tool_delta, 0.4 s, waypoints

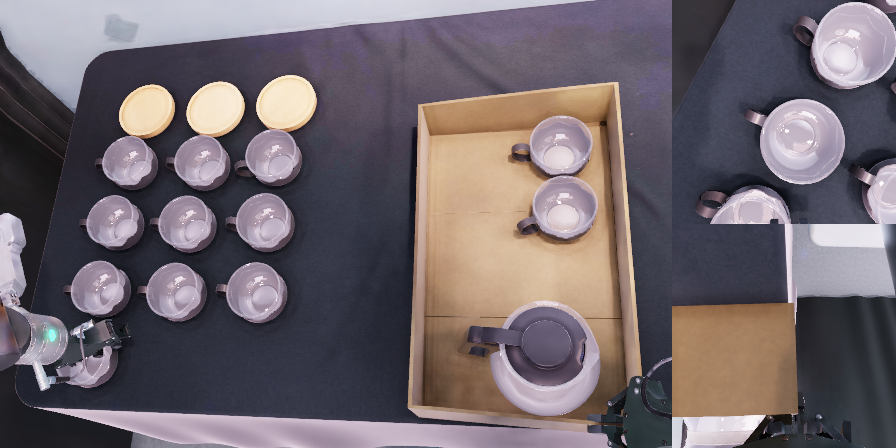R 83 792 77, -70 71 8, -12 0 -99, 3. L -535 832 200, -7 98 16, 91 0 41, 19. Camera 875, -23 90 37, 97 25 0

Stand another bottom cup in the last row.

R500500500500499499497 L503509460501500499501
